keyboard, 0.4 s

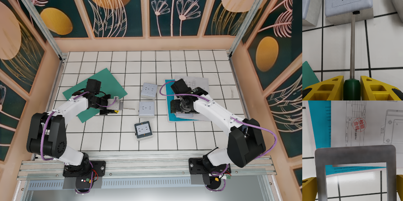R 166 830 413, 7 95 30, 100 -7 -2, 86. L -184 860 435, 60 78 19, -5 28 -96, 18. Camera 933, 0 87 49, 100 0 0

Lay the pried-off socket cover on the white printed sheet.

R> d42 w17 i1 e3 x5 L> x18
